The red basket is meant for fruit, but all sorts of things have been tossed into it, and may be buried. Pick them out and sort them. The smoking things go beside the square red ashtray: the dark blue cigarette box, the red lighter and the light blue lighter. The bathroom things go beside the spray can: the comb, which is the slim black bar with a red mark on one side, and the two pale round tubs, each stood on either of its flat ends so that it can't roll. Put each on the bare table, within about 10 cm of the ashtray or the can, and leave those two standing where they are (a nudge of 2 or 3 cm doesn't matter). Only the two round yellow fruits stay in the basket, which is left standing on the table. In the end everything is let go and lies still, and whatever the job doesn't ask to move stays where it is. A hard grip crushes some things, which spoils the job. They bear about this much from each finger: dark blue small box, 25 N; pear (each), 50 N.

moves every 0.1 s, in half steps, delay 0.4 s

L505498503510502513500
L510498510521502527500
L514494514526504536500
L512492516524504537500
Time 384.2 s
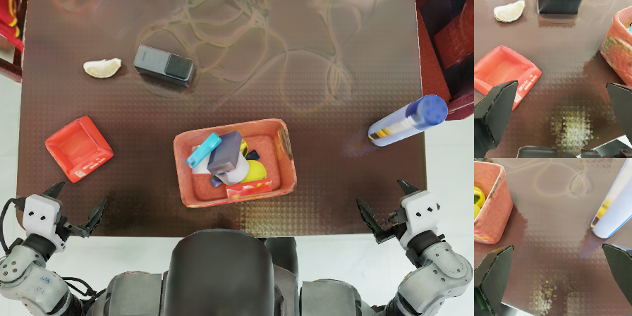C582 R567673259468561573593507535082e568670198 L431677258533559573593494463082e433675199

L512492516522504534500e522468434
L522490515521508529500
L530482522527512527500
L531480526530512528500
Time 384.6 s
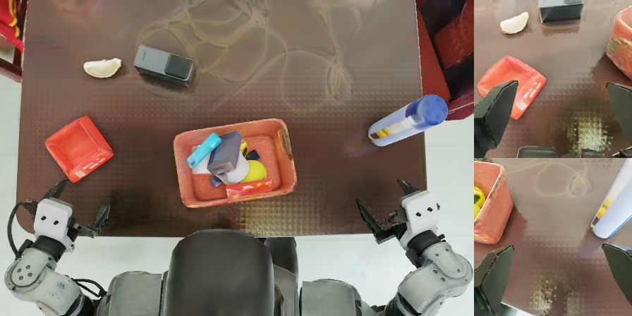C582 R567673259468561573593507535082e568670198 L432677259526555579593509463082e437677196

L534480527534512537500e511432450
L538480529538514541500e509442463
L543478532545516546500
L542478533546516548500
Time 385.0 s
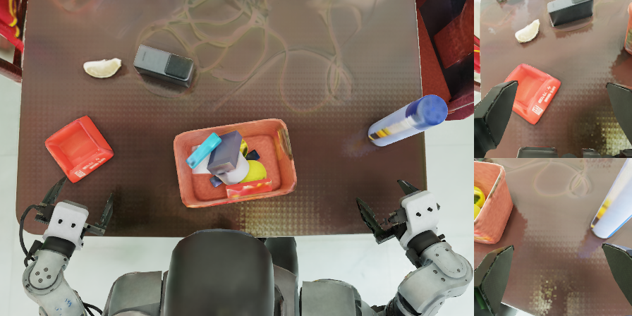C582 R567673259468561573593507535082e568670198 L432678261516551584589530465082e440669184

L540482527547518552500
L538486526545520554500
L540490524549522558500
L544490526553526560500
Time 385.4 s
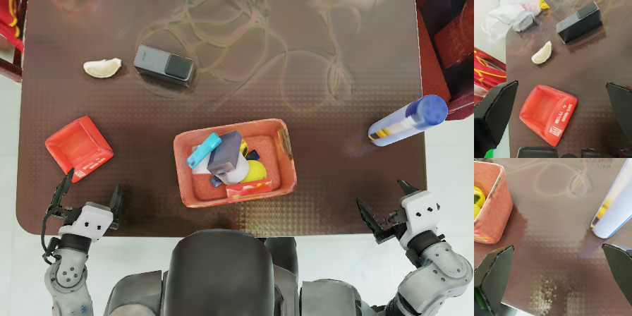C582 R567673259468561573593507535082e568670198 L436676266510536593576557470082e443662179

L546492525557532562493
L546494522558538564493
L545496518557544562493
L542500515556546560500
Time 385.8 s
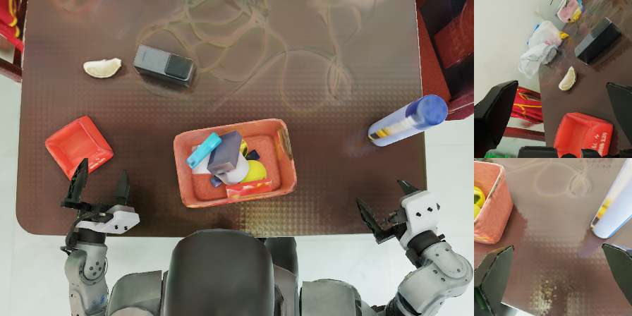C582 R567673259468561573593507535082e568670198 L441672272513510599550585485082e445670182

L537500511555548556495
L535504508552550556500
L532506505546552555495
L529508505544552555500
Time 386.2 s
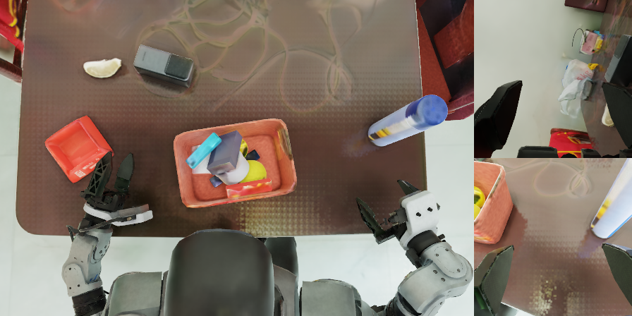C582 R567673259468561573593507535082e568670198 L448669278536482591514598513073e441677192

L529508505541556554500
L528510503538560554500
L525510503535560557494
L526510500532560556494e464416580
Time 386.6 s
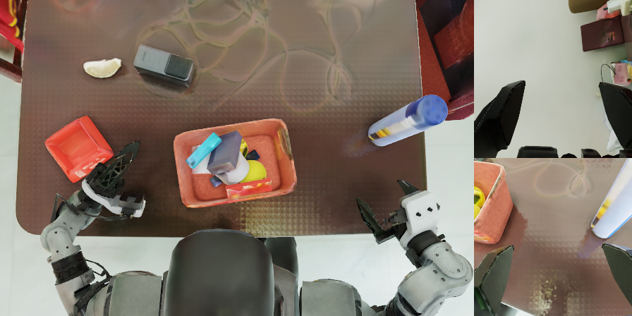C582 R567673259468561573593507535082e568670198 L455668280570473566491589545067e432678209

L522510498524552553495e471410566
L518512496518546545500
L516512495511538537500
L512510496509532537500
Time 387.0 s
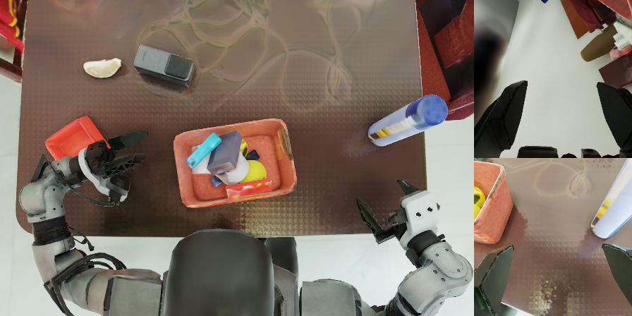C582 R567673259468561573593507535082e568670198 L461667282595490531485570570063e425669225

L509510495507528535500
L508508497506524533500
L508510497503522533495
L506510495502518532495
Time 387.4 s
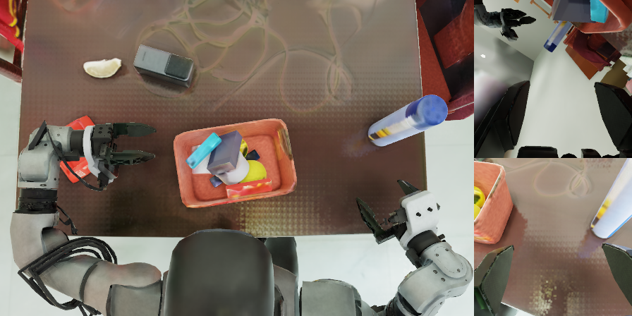C582 R567673259468561573593507535082e568670198 L465667282599515503488557582059e422655235

L505510496501516533500
L503510495501514533500
L505508496501514537500
L503512495498512540500
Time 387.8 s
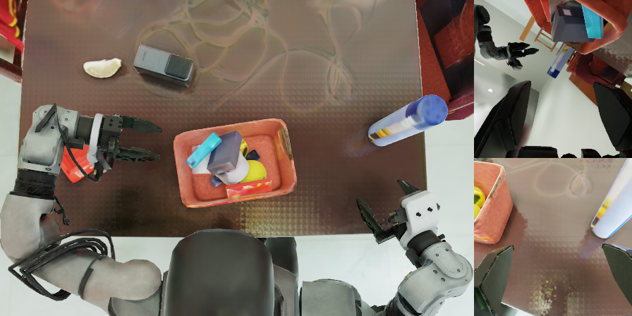C582 R567673259468561573593507535082e568670198 L468667282593535489491550586056e423646241

L509512495496508549495
L511516494494506556495
L515512496491496566500
L516512498489484573500
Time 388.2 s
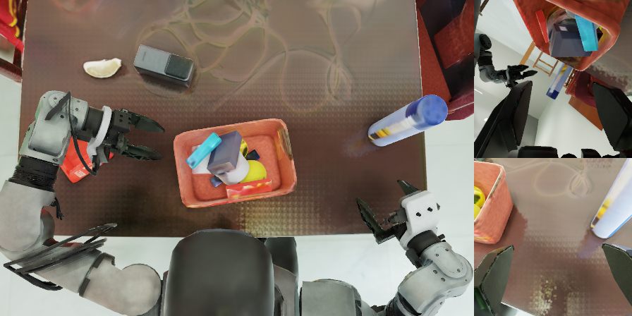C582 R567673259468561573593507535082e568670198 L469667282582554482489546588055e426637245

L521506501489470570500
L525498506491458563500
L526490510495458548500e578454525
L527484514499462534500e574458516
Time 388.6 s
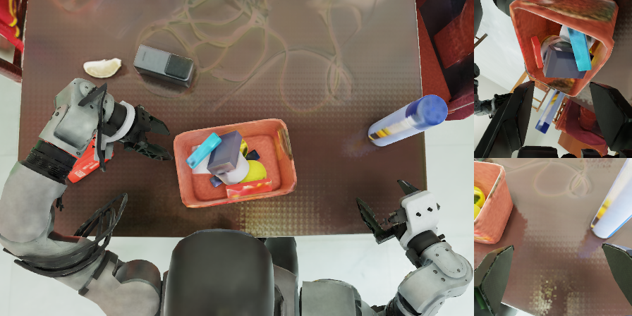C582 R567673259468561573593507535082e568670198 L473670281558578477477543587051e433626250

L514486512501474517500
L505490509502484506500
L502488509506494501500
L503488508507500499500
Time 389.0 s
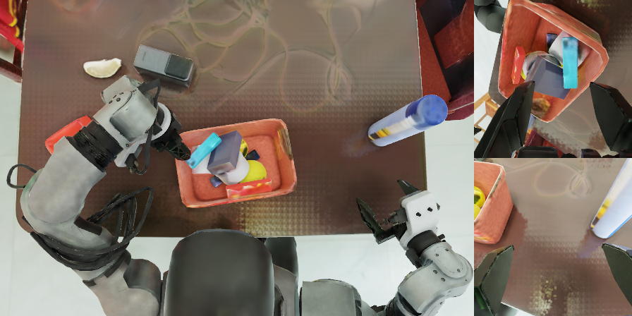C582 R567673259468561573593507535082e568670198 L478671281529593479446534577051e445620257

L503488508507500499500
L505486506506500498500
L504490505
L504494505
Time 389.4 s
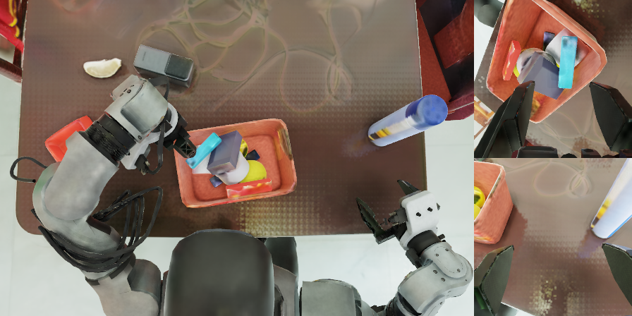C582 R567673259468561573593507535082e568670198 L479672282526594480438532571051e449617257

L502496503
hold
hold
hold
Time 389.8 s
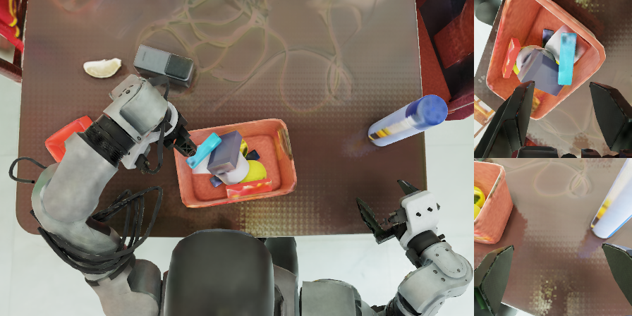C582 R567673259468561573593507535082e568670198 L479671282526595482438531572051e449617257

hold
L502514499501502507500
L503528498501504514500
L505552493503504523490
L507566492505502529490
L511572491504500512490e511516514
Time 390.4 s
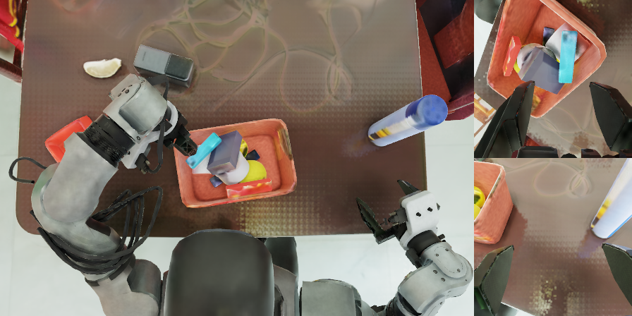C582 R567673259468561573593507535082e568670198 L479670283526595482438531572051e450617257

L514572489505496493494e487518506
L508568491503496490500
L508560488501496494500
L508548491
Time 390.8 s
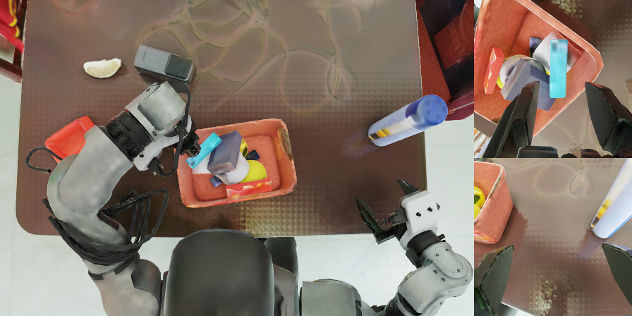C582 R567673259468561573593507535082e568670198 L481679282513598485437520575040e453620260

L505542491
L504534492
L504530492
L501520494
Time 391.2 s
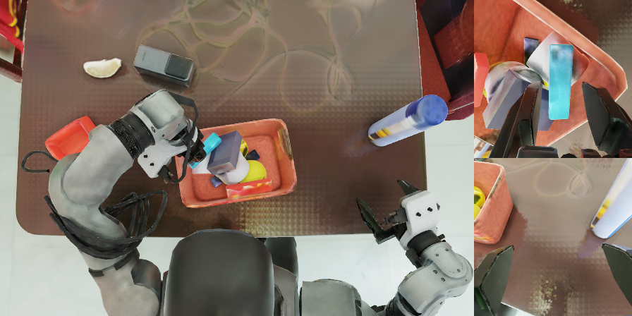C582 R567673259468561573593507535082e568670198 L482690281516598487436520574036e451623262

L499512496
L498506497
L498504497
L498504497
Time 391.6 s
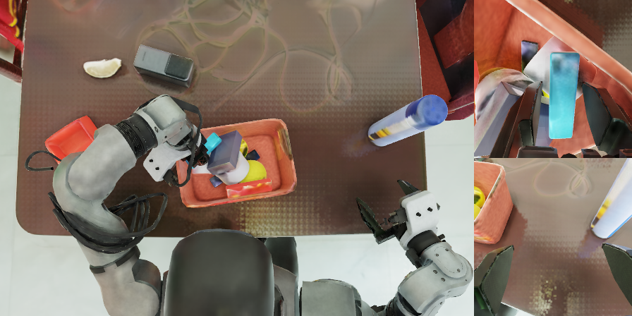C582 R567673259468561573593507535082e568670198 L483696280517598487436521574036e451626263

L498504497
L498504497
L498504497
L500502497
L500502497
hold
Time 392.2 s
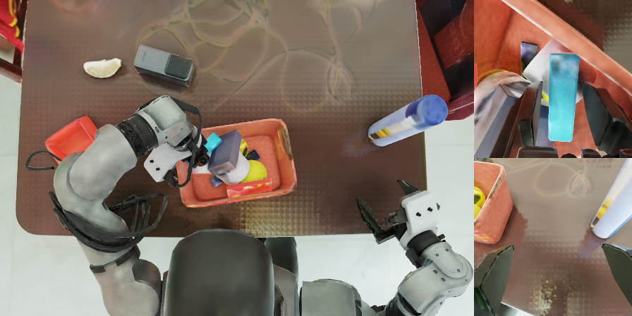C582 R567673259468561573593507535082e568670198 L483696280517598487436521574036e451626263

hold
hold
hold
L502500499500500500465
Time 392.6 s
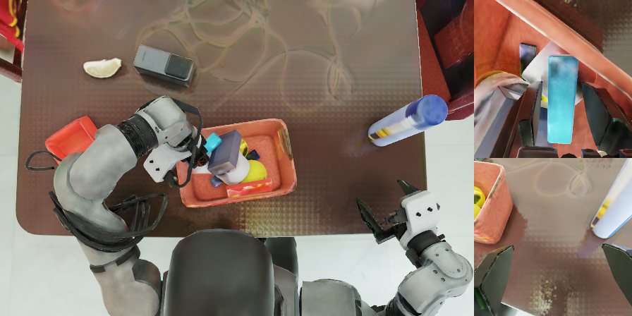C582 R567673259468561573593507535082e568670198 L483697280516598487436520574036e451626263

L500500497500500500465
L499500498500502500478
L499500498498502501478
L498486501500502500478
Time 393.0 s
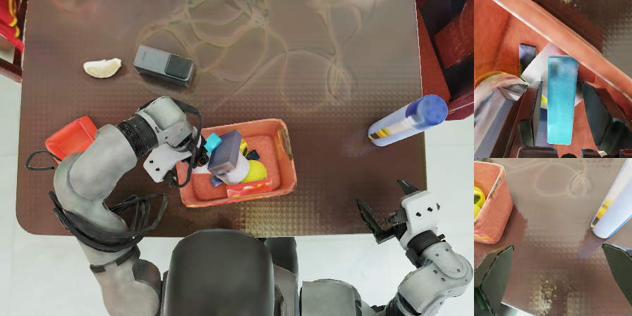C582 R567673259468561573593507535082e568670198 L483697279516598487436521574030e451626263

L498474501
L500454500
L501444502
L502428499499498498490
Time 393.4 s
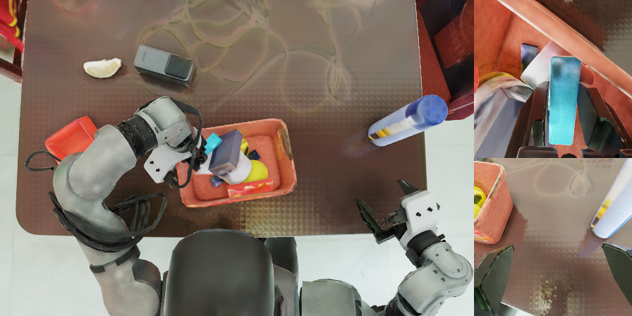C582 R567673259468561573593507535082e568670198 L483697279517598487436521574023e451626263

L501416502498496494490
L500418503500498497490
L497430502502500503490
L498458501
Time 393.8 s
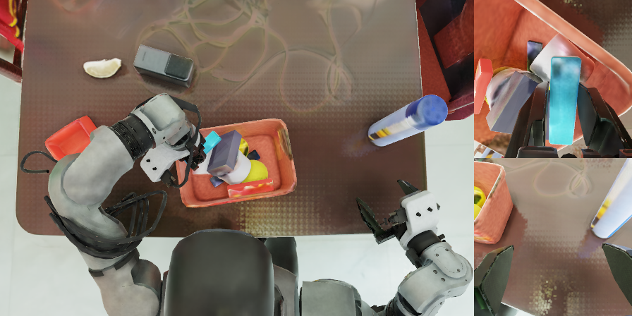C582 R567673259468561573593507535082e568670198 L483689279516598487436521574023e451622261

L500480500
L501494502
L502494503
L502494503
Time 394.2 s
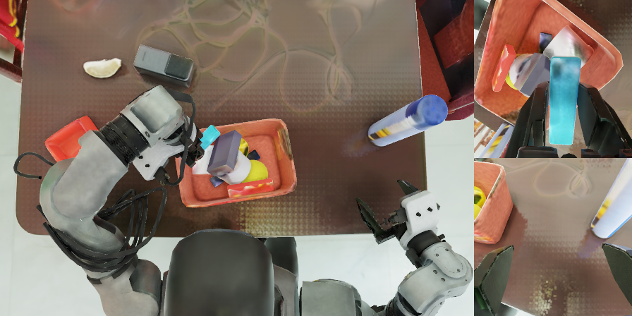C582 R567673259468561573593507535082e568670198 L483677279517598487436522574023e452617258

L502494503
L501494502
hold
hold
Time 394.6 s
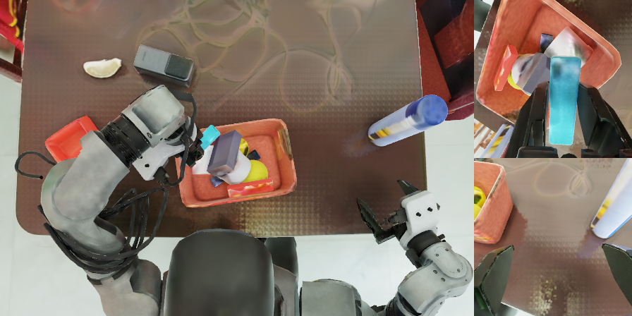C582 R567673259468561573593507535082e568670198 L483676279516598486436521574023e453616258

hold
hold
L476514496502498503490
L453528492505494506490
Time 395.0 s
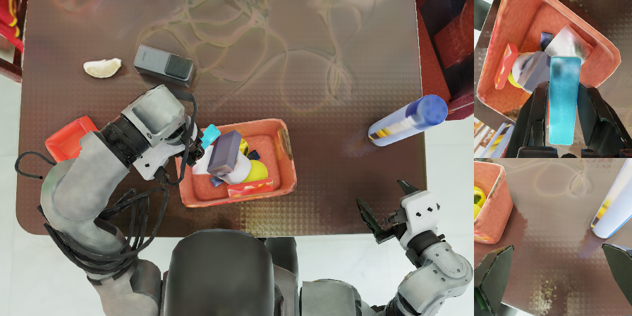C582 R567673259468561573593507535082e568670198 L483675279517598487436521574023e452616257

L409548483509488511490
L384562472510484513490
L365572465508484519490
L361576460504486527490
L364582460497492535490
L370588455490494539490
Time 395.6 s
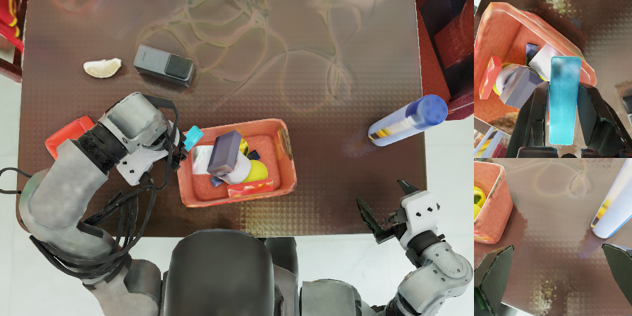C582 R567673259468561573593507535082e568670198 L472680278514599493430515570023e444617254

L401588466489498534490
L432584475490498526490
L466572489496500514490
L485560497501500507490e501538517
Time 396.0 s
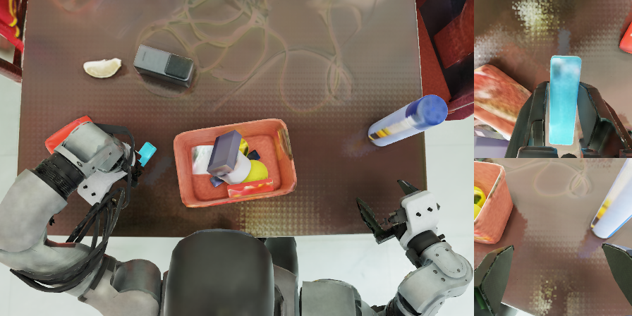C582 R567673259468561573593507535082e568670198 L448693272501600495422504562023e431624246

L494546499e499532511
L501536504
L501518507
L500510500
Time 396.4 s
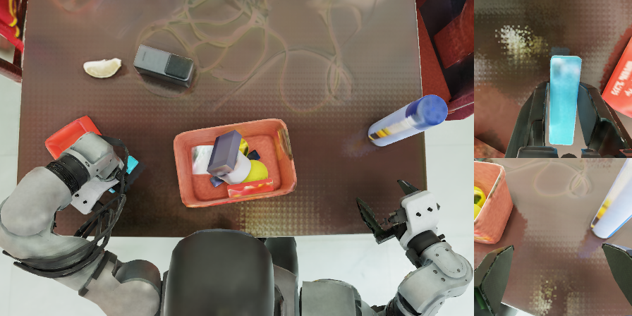C582 R567673259468561573593507535082e568670198 L437707267487598489421496561023e429630249

L500504497
L499504496
L499504493
L499504493
